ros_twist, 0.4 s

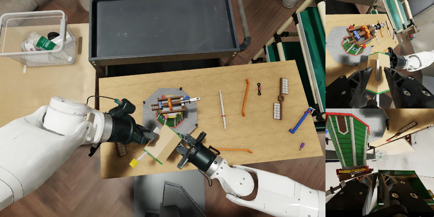R 375 -11 206, 64 75 -17, -75 66 11, 3. L 371 55 282, -5 -70 -71, -45 -62 65, 28. Camera 308 22 861, 24 -1 -97, -4 -100 0

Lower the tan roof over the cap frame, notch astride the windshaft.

right_twist: {linear: {x: 0.000, y: 0.000, z: 0.000}, angular: {x: 0.00, y: 0.00, z: 0.00}}
right_gripper: {position: 0.000}
left_twist: {linear: {x: 0.001, y: -0.006, z: -0.006}, angular: {x: 0.00, y: 0.00, z: 0.00}}
left_gripper: {position: 0.000}
